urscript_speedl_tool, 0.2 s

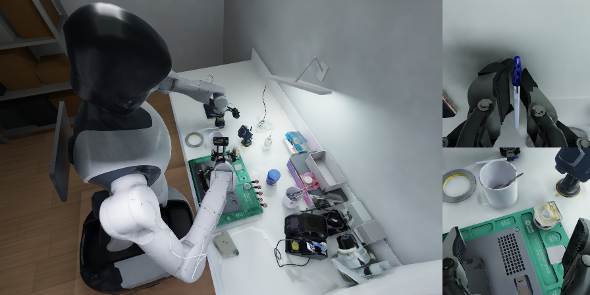R 17 901 616, 2 42 91, 100 0 -2, 105. L -1 1073 919, 1 100 0, 16 0 -99, 5. Camera 1085, 0 82 58, 100 -1 0

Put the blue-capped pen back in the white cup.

speedl(in_tool([0.000, 0.000, 0.000, 0.00, 0.00, 0.00]), a=5) # right
rq_move(32) # right
speedl(in_tool([0.001, 0.000, -0.053, 0.00, 0.00, 0.00]), a=5) # left
rq_move(255) # left
